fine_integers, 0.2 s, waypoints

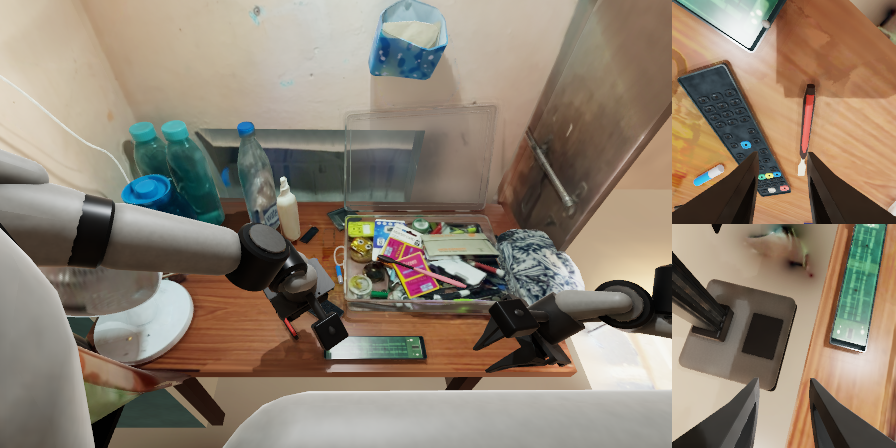R 274 -173 113, -16 62 -77, 97 25 0, 32. L 382 126 76, 15 9 -99, -58 82 -1, 31. Base. Camera 65 61 619, 70 -1 -72, -1 -100 0
27372,-17293,11290,-15509,-20024,-5638,3201,38224,12568,7559,-9051,28333,562,3061,0,0,0

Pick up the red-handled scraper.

27372,-17282,11291,-15502,-20041,-5659,3246,37680,13674,6127,-8785,28408,521,3184,0,0,-1
